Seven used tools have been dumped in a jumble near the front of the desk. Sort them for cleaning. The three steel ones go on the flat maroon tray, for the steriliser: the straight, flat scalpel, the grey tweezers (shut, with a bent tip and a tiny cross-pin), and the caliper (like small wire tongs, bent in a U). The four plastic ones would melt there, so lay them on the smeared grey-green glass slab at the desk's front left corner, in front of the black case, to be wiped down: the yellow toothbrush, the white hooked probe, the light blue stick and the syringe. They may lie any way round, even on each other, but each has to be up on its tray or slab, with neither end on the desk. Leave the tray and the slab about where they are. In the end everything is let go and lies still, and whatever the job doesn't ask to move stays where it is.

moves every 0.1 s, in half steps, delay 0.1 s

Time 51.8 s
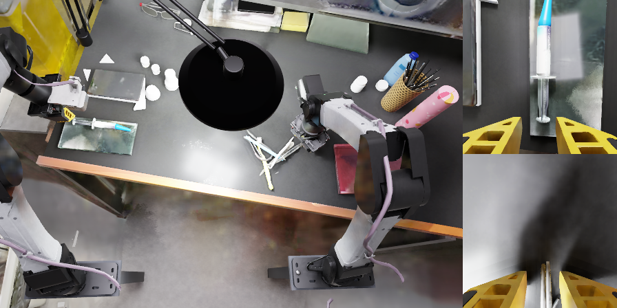C569 R566718343515598509557499418023 L411697351536593503492507401024

R499512494
R499512494
R499512494496498501495
R499512494496498501495
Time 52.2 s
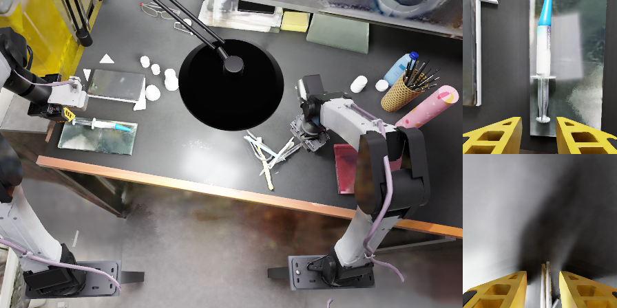C569 R566718343515598510558499419020 L411697351536593503492507401024

R501512492496498501494
R501510492496500501494
R501510490496500501494
R501510490496500501495
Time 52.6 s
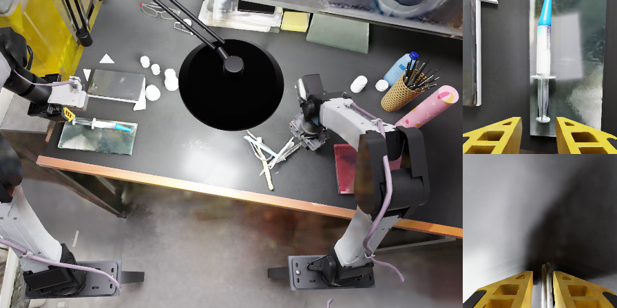C569 R566718344515598510559500419013 L411697351536593503492507401024

R500510488494500501495
R500510488494500501495
R498510488494502501495
R498510488496502501495
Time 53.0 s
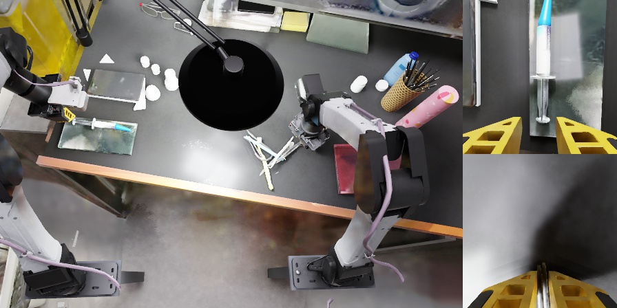C569 R566718344515598510559499419007 L411697351536593503492506401024

R500510488494502501495
R500502488503502495507
R501492490511502488500
R509488489512502486500
R516484488512504486500
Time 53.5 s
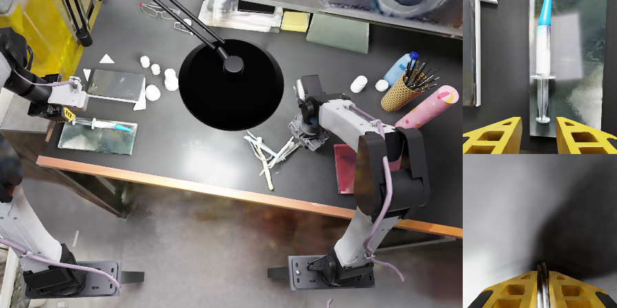C569 R566718344518597514560500420007 L411697351536593503492506401024

R529486488509504491500
R541486490507504491500
R545480492507504493500
R552474493507504493500
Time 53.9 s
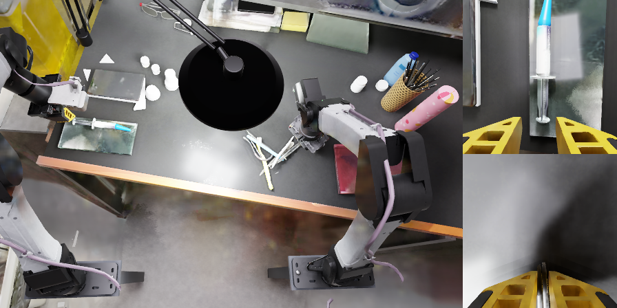C569 R567718344519597517560502420007 L411697351536593503492506401024

R542458494509502493500
R528444498511502494500
R516412498514500496500
R514384496516502498500
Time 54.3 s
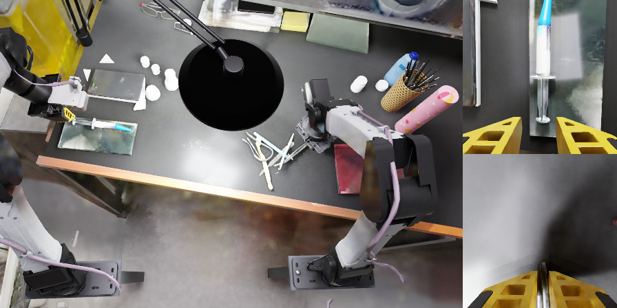C569 R571716343521596517559502419007 L411697351536593503492506401024

R511398507518502498500
R509420521520502499500
R511446519516502498500
R510456513512502498500
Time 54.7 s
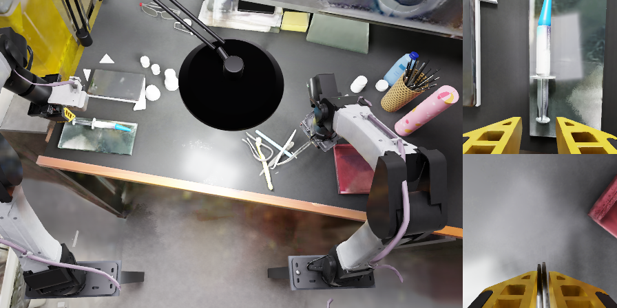C569 R572708342520596519560503420007 L411697351536593503492506401024

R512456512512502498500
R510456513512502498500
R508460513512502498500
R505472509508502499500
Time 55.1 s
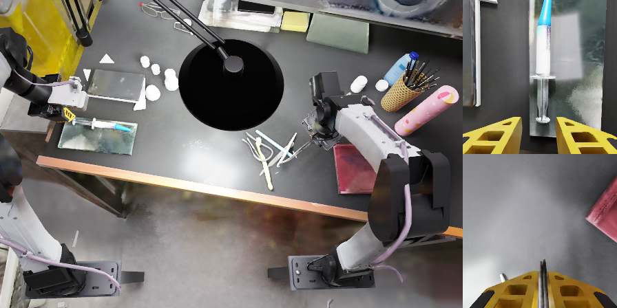C569 R572704344521595523559506420004 L411697351536593503492506401024

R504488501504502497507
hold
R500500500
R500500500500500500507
